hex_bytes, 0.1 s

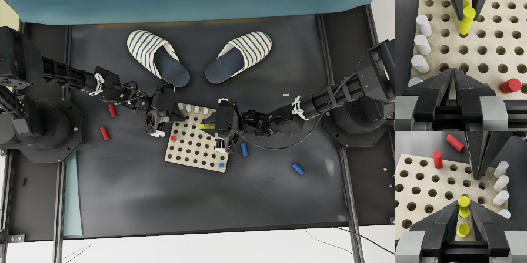R 14 816 199, -81 57 12, 8 -10 99, 11. L -53 846 230, 74 66 -15, -19 -1 -98, 0. Camera 875, 0 98 22, 100 0 0

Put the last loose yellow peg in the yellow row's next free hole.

7FC7FF804800800800FFF800800800800800800FFF
